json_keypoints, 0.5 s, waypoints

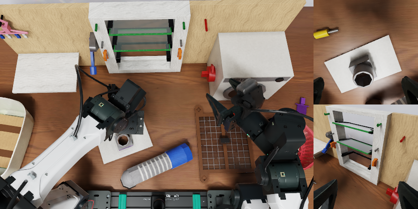R 265 -155 302, 82 54 -20, 55 -84 1, 68. L 229 112 136, 23 1 -97, -4 -100 -2, 90. Camera 13 8 914, 33 0 -94, 0 -100 0
{"right": {"points": [166.4, -219.3, 326.5, 240.4, -118.1, 301.8, 288.8, -191.6, 302.3]}, "left": {"points": [201.3, 111.1, 252.4, 226.6, 56.9, 134.7, 230.7, 167.0, 136.5]}}

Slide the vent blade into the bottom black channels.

{"right": {"points": [166.3, -219.2, 326.3, 240.5, -118.2, 301.8, 288.7, -191.5, 302.4]}, "left": {"points": [194.8, 117.1, 214.6, 214.5, 64.5, 94.9, 176.4, 168.8, 94.3]}}
